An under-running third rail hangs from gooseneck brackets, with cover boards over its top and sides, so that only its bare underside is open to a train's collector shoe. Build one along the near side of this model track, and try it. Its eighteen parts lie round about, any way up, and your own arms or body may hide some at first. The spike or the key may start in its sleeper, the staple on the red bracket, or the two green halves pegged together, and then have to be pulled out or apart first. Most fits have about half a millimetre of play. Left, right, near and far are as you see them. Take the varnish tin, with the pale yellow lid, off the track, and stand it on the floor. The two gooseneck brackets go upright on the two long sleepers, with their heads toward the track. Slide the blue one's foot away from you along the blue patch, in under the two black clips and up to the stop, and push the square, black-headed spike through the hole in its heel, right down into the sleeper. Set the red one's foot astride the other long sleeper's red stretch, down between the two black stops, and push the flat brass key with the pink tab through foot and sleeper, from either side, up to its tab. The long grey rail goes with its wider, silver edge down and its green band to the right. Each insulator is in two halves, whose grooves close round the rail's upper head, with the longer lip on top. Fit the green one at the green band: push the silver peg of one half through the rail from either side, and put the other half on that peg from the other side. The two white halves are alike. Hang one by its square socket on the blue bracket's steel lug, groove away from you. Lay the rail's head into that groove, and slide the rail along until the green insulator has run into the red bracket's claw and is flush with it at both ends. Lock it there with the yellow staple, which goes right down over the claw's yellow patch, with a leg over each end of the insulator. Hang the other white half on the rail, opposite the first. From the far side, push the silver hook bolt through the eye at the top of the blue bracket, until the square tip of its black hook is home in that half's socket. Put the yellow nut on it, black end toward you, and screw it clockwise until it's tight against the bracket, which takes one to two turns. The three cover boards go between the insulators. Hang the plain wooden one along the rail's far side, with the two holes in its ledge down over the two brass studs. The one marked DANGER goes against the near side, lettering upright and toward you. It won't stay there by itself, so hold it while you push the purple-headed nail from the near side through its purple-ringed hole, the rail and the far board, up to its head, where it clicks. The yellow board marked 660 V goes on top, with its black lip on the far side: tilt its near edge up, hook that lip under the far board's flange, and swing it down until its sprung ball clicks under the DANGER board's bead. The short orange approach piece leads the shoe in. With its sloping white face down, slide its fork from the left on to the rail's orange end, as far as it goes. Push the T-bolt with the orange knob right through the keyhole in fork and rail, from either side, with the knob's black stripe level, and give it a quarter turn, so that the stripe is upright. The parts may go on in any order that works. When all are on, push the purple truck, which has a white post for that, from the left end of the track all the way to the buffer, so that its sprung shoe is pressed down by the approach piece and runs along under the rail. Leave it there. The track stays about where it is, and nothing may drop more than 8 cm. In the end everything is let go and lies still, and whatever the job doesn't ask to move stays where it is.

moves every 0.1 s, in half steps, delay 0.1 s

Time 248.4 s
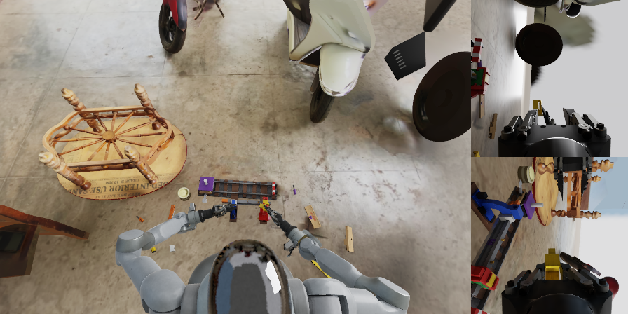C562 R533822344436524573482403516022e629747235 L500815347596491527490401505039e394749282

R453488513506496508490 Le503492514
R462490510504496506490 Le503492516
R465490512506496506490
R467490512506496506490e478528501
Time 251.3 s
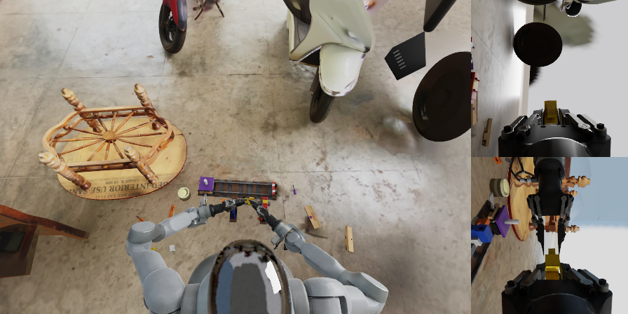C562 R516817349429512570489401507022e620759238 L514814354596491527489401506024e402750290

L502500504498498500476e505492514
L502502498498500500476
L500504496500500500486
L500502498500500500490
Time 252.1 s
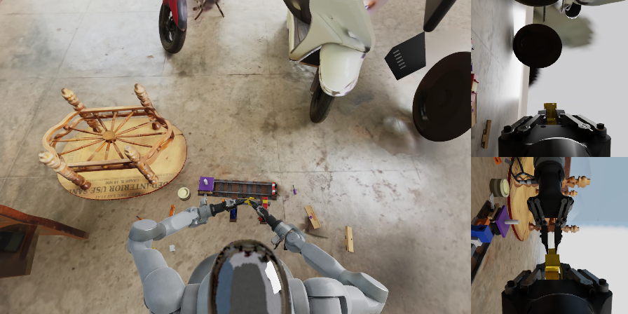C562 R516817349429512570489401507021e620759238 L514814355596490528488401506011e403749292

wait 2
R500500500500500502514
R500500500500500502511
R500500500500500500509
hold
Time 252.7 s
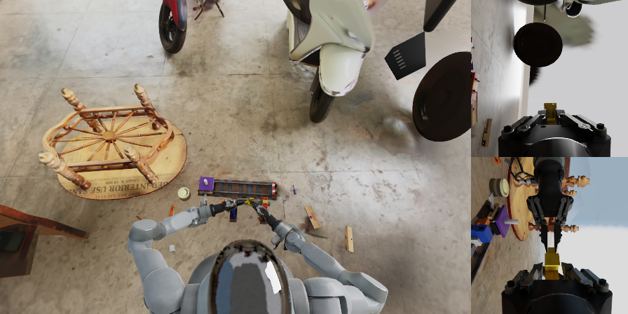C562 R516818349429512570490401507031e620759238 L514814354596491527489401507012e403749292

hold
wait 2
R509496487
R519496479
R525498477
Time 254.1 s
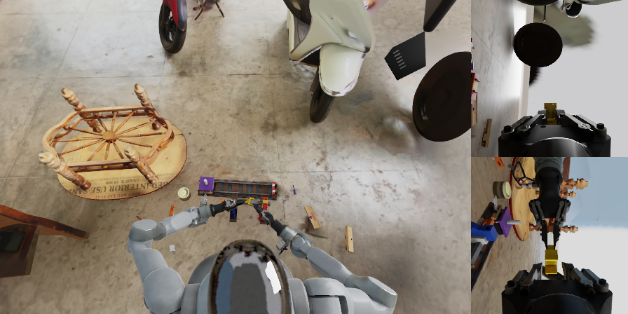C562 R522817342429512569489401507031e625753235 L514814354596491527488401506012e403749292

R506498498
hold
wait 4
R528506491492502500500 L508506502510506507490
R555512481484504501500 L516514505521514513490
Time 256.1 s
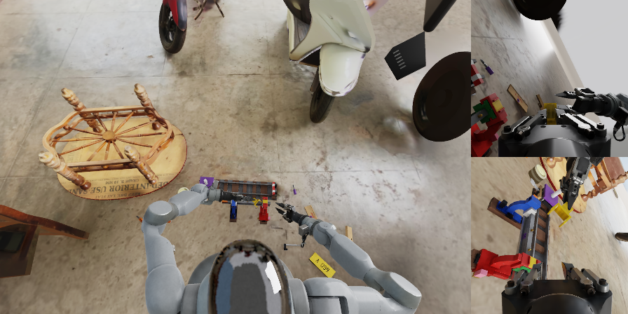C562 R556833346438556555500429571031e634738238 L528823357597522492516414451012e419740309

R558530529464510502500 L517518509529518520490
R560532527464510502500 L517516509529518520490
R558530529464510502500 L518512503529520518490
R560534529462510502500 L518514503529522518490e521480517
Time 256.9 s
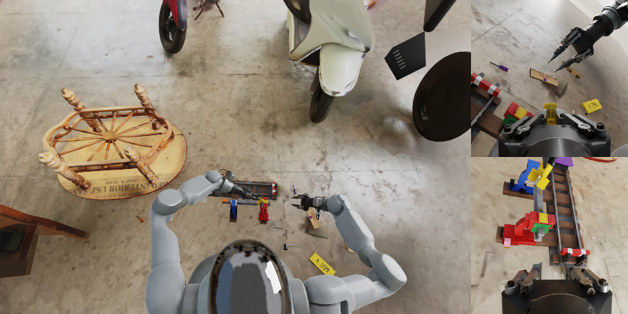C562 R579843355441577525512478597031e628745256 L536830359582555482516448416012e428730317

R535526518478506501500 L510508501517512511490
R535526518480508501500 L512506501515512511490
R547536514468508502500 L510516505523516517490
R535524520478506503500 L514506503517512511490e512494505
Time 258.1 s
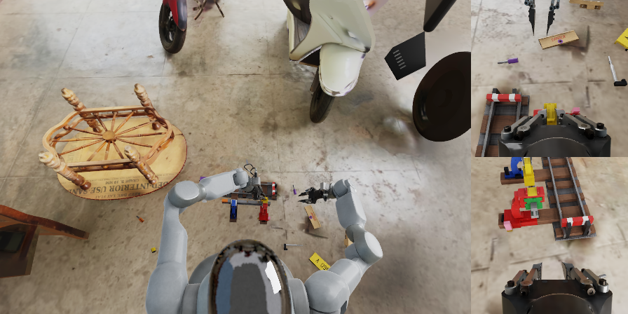C562 R590849360441580510518501598031e618749275 L547840361554584493493496400012e444722323

L498518506
L496520504
L498518502
L496518502502502502490e498524492
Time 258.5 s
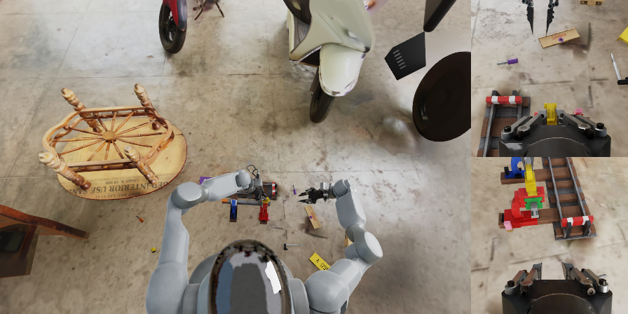C562 R590849360441580510518501598031e617749275 L547843361554584494493497400012e446725322

L496518502e495526490
L500514500
L496508504
L498502504
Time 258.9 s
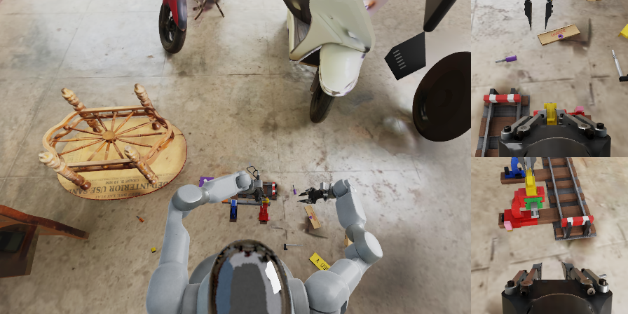C562 R590849360441580510518501598031e617749275 L547846361553585494492498400012e446728321

hold
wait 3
L498504500502500502490
L500506498502498504490
L500506496
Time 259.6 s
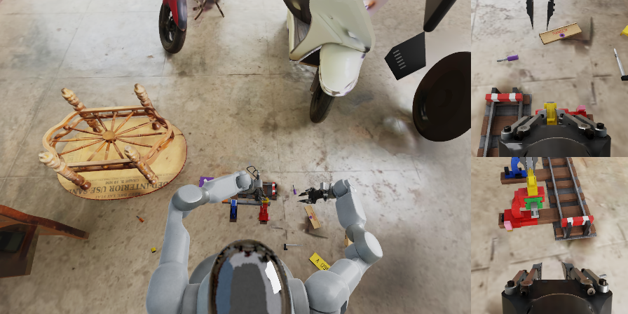C562 R590849360441580510518501598031e617749275 L547846362552585495493499400012e446728321

L502506496
L498508498e496518492
L498508500e495522490
L498508500
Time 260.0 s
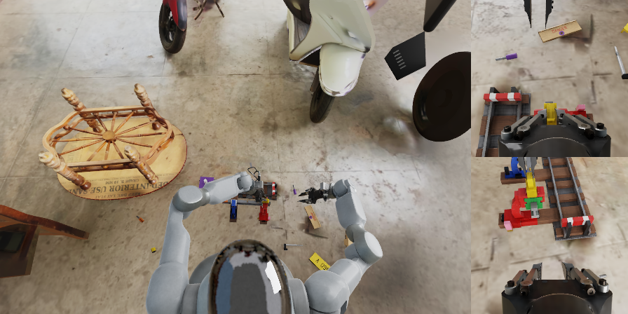C562 R590849360441580510518501598031e617749275 L547847361551586495492499400012e447730320

L498506504
L498508502
L498508502
L498510500
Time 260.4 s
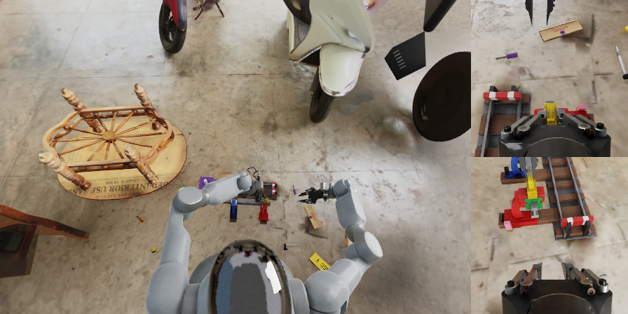C562 R590849360441580510518501598031e617749275 L547849361552586495493499400012e447732320

L498514500
L498512500e497522490
L496510498e495522490
L498506500
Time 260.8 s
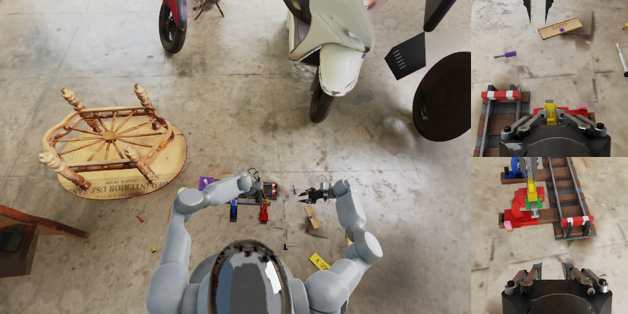C562 R590849360441580510518501598031e617749275 L547851361551586495493499400012e447734319

L496508498
L496508498
L496508496
L496508496
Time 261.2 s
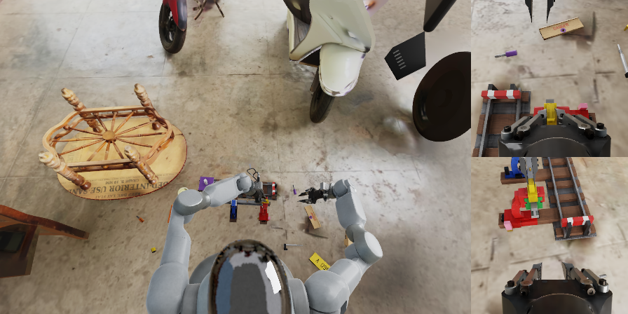C562 R590849360441580510518501598031e617749275 L547851361552585496493499400012e447736318

L496506498
L496506498
L496506496
L496506496
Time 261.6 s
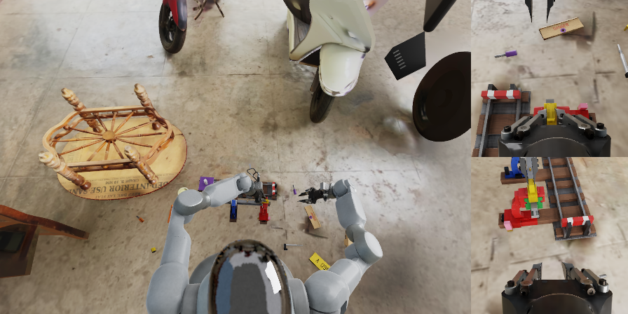C562 R590849360441580510518501598031e617749275 L547851362552585495493499400012e447736318

L496506496
L496506496
L496506496
L496504498
L496502498
L496502498500500500514
L496502498500500500510
L498502498500500500508
L498500502
hold
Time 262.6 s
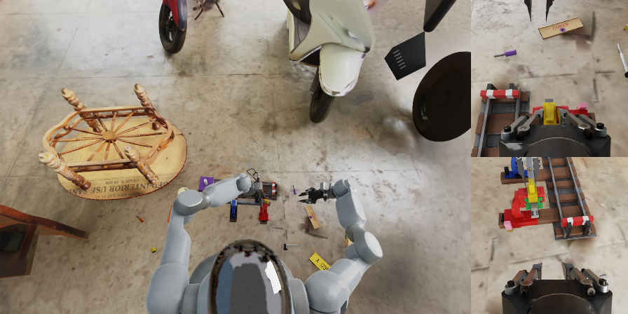C562 R590849360441580510518501598031e617749275 L547852361552585495493499400021e443734318

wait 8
L470472496
L437442489500498502500
L429456482500496504500
L446482463
L449500453496500500500e433504482
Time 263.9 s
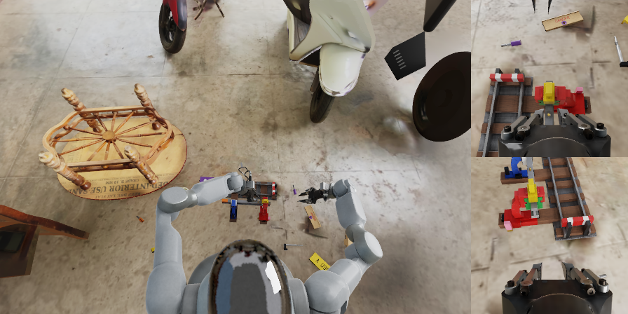C562 R590849360441580510518501598031e617749275 L534845360550586497495500400021e432730319

L461502474e455506484
L465500474498496502529
L454500468500498502529
L436502465500496502521
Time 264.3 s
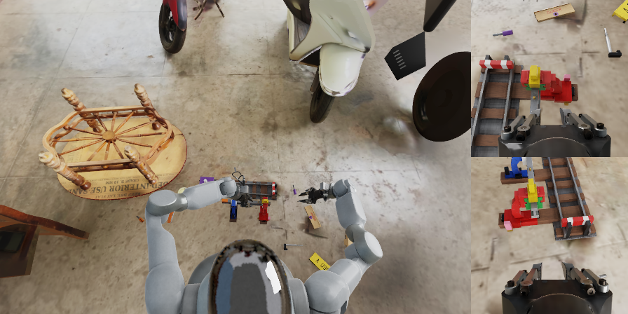C562 R590849360441580510518501598031e617749275 L523846353549587497497498400045e421730315

L461500476500498502506
L467500474498500502500
L452500470500498502500
L430506470500496504500
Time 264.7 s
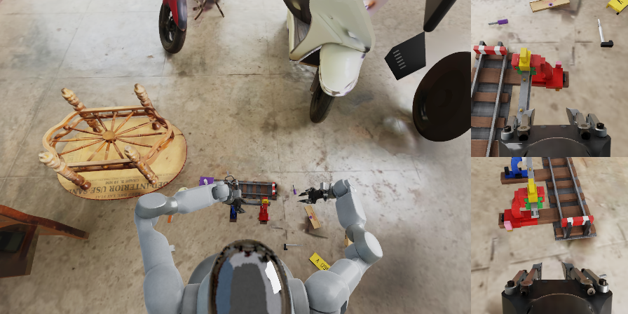C562 R590849360441580510518501598031e617749275 L512847349547588499500499400050e412728312

L461502474
L465500476498498500500
L450500473500496502500
L432504470500496504500
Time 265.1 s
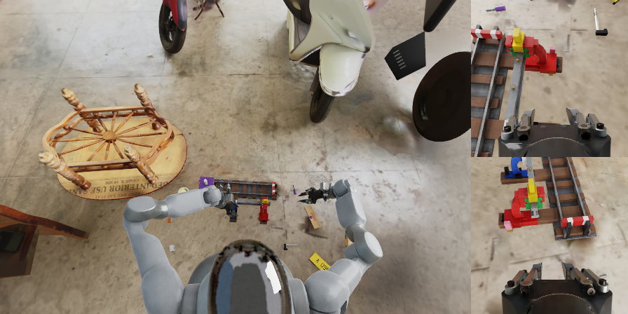C562 R590849360441580510518501598031e617749275 L501847344545589500502498400050e403726307

L463502474
L463500478500498502500
L451500475500496502500
L434504467
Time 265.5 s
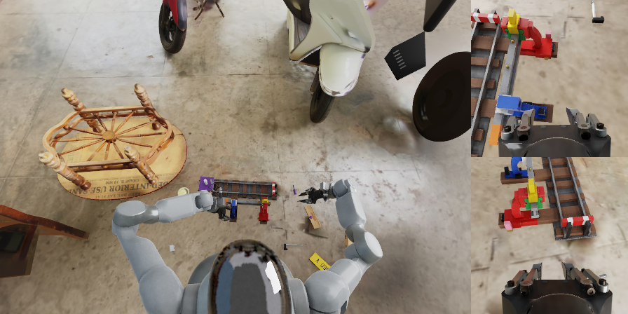C562 R590849360441580510518501598031e617749275 L490848339543590500504498400050e395724302

L461502476500498502500
L463502476500498502500
L452502470498498502500
L432506468498494504500
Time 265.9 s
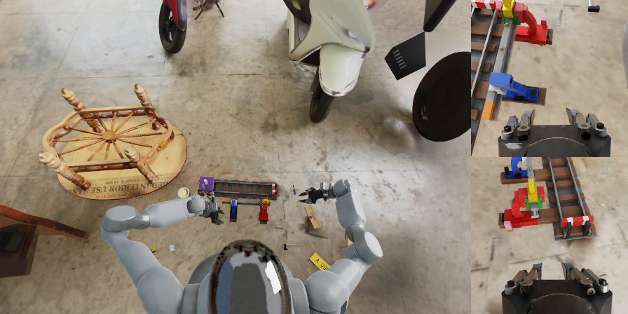C562 R590849360441580510518501598031e617749275 L482849335542591501506498400050e389721297

L461502478
L463500478
L450502473500498502500
L430508468498494506500
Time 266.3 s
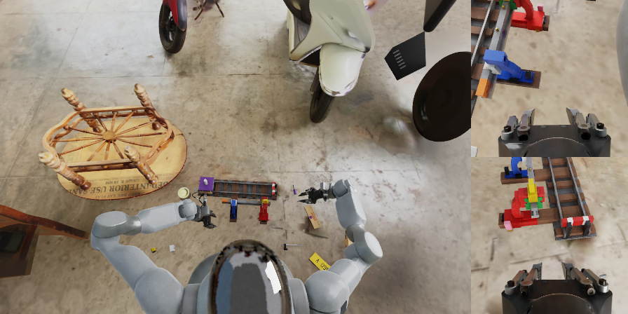C562 R590849360441580510518501598031e617749275 L469850329540592502509498400050e382719291

L463502478
L463504480
L451506475500498502500
L430512468498494504500
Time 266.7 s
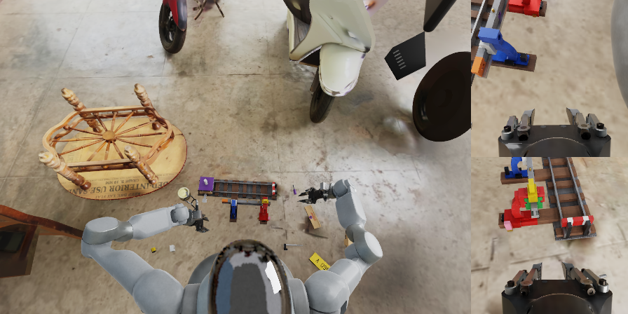C562 R590849360441580510518501598031e617749275 L458851325538592502511498401050e378716285

L463506476
L461508478500498502500
L451508475500498502500
L432514466498494504500e475494453
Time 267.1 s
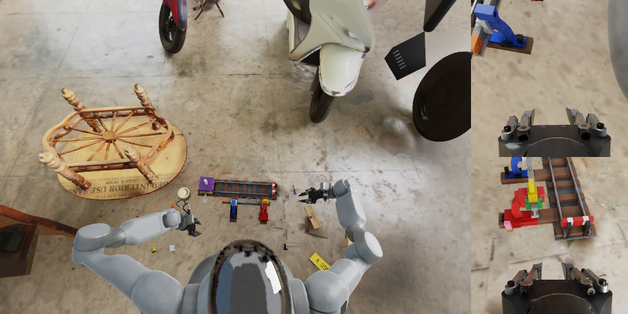C562 R590849360441580510518501598031e617749275 L448853320537593503513498401050e373714278

L459510478e484500467
L461508482
L451508481502498502500
L428516470498494506500
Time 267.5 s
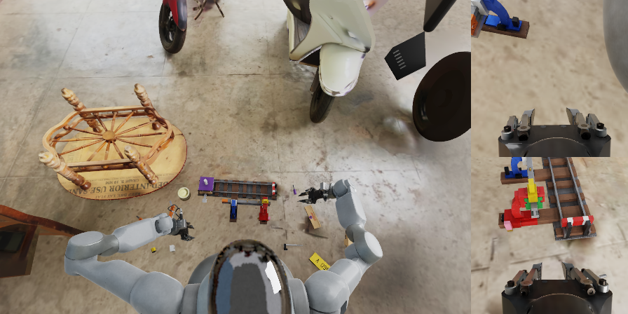C562 R590849360441580510518501598031e617749275 L438855316535594504515498401050e370713272

L459512476
L457512482500498502500
L447514475500496502500
L428518468498494506500
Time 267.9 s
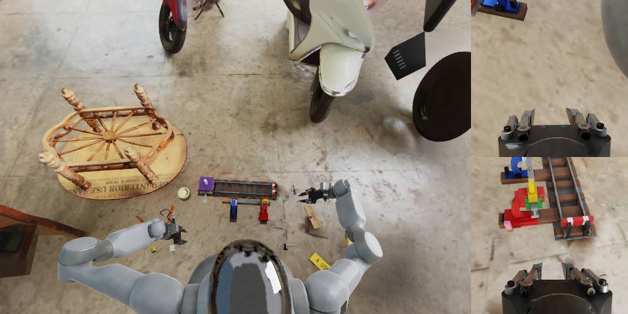C562 R590849360441580510518501598031e617749275 L428857311533594504518498402050e368711267

L455512480
L457512482
L447514477500496502500
L430518470500494506500e490498468
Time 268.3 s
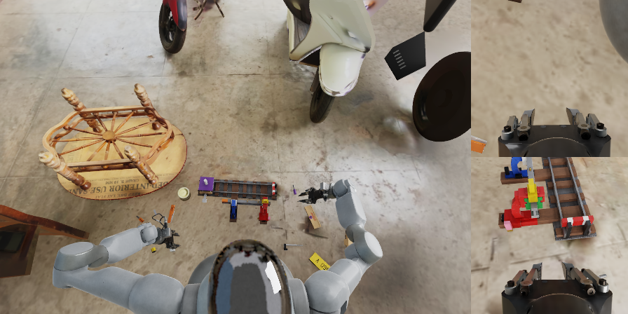C562 R590849360441580510518501598031e617749275 L417860306531595505520498402050e367710263

L455512478e495502476
L465510488500496502500
L470508492
L467510488
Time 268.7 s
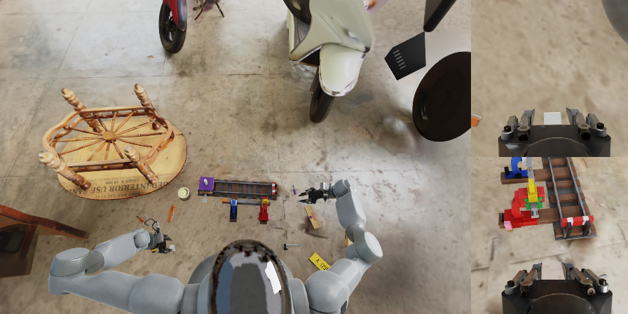C562 R590849360441580510518501598031e617749275 L409862302530595505522499402050e366709259

L471508487
L477506489500498502500
L482506493
L486506493
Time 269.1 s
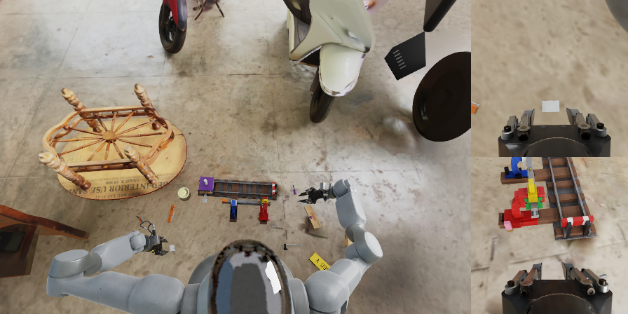C562 R590849360441580510518501598031e617749275 L404864300529596506523499403050e365709258

L486504495
L486504495498498502500
L484504493
L490504495
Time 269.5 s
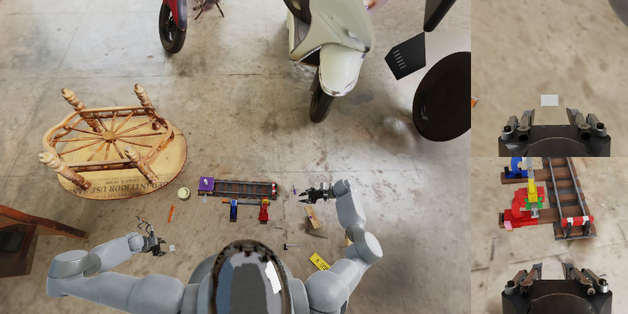C562 R590849360441580510518501598031e617749275 L402864299528596505523498403050e365709258

L496502496
hold
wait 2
L514522505
L524540509
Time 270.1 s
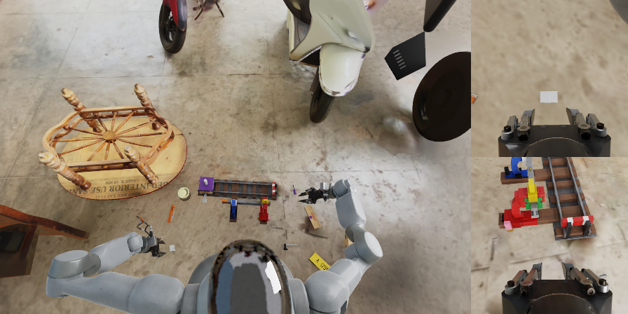C562 R590849360441580510518501598031e617749275 L401866299528596505524498403050e366710259

L528542507502502498500
L516534505
L508530500
L508524504
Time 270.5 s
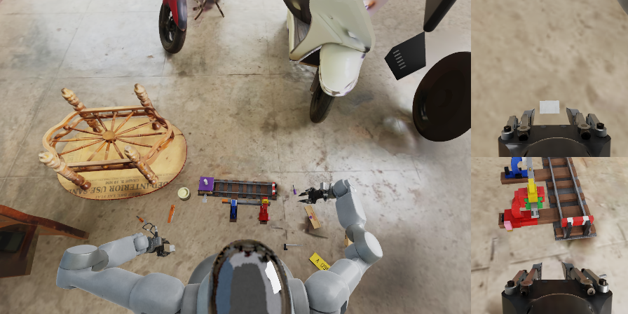C562 R590849360441580510518501598031e617749275 L406873300529596506523499403050e368715264

L506520502
L504518502
L504516502
L504514502
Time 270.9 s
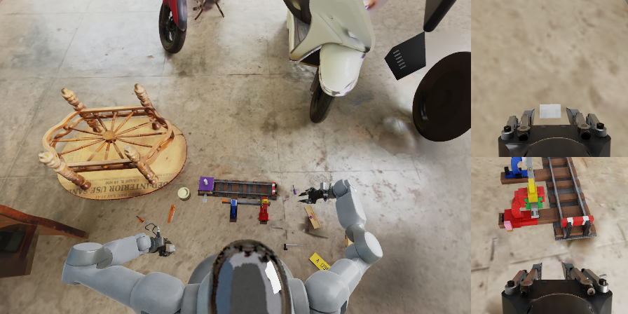C562 R590849360441580510518501598031e617749275 L407877301529596506523499403050e369718266

L504512502
L504510502
L502510502
L502506500500502500460
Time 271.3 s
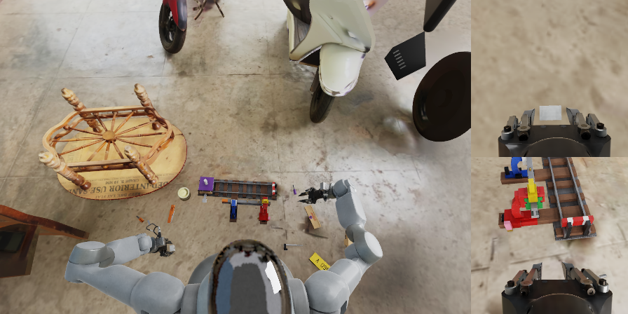C562 R590849360441580510518501598031e617749275 L407879301529596506523499403050e370720267

L502502500500502500460
L502500500500500500461
L502500502500500500468
L502500502500500500468
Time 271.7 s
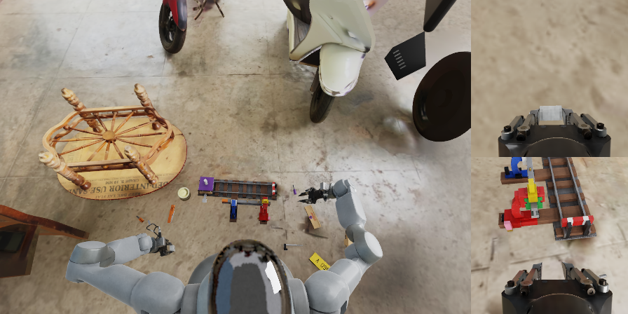C562 R590849360441580510518501598031e618749274 L407879301529596506523499403034e370719267

L502500502500500500468
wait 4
R471500489500508500500 L502470504
R445500481500516500500 L504440506502498500490
R430498472500516502500 L506426508502496500490
R455492484502508502500 L512452503
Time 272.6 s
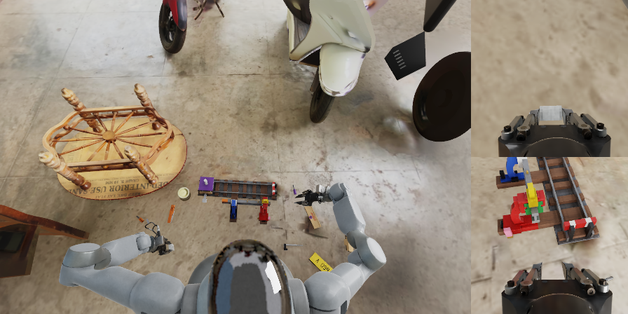C562 R581850357443580515528502596031e621750268 L407870301528596506524499403034e368715264

R455492484502510500500 L525458521506492500490
R445494483502518500500 L530452532508484504490
R426494470500516502500 L538444540510480503490
R451492483500508502500 L531464526506490500490
